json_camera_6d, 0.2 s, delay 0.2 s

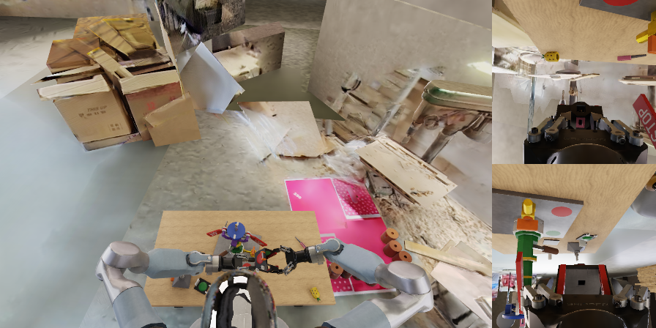R 110 457 1141, -94 27 21, 5 72 -69, 87. L 59 468 1147, 98 9 16, -5 -71 70, 28. Camera 1676, 2 -68 -74
{"right": {"position": [0.110, 0.457, 1.141], "rotation": [0.334, 0.643, 0.689, 0.052, 0.717, -0.695], "gripper": 0.087}, "left": {"position": [0.059, 0.468, 1.147], "rotation": [-0.176, 0.695, 0.698, -0.052, -0.714, 0.698], "gripper": 0.028}}

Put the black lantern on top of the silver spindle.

{"right": {"position": [0.110, 0.457, 1.140], "rotation": [0.336, 0.644, 0.688, 0.055, 0.715, -0.697], "gripper": 0.057}, "left": {"position": [0.059, 0.467, 1.147], "rotation": [-0.177, 0.695, 0.697, -0.054, -0.714, 0.698], "gripper": 0.013}}
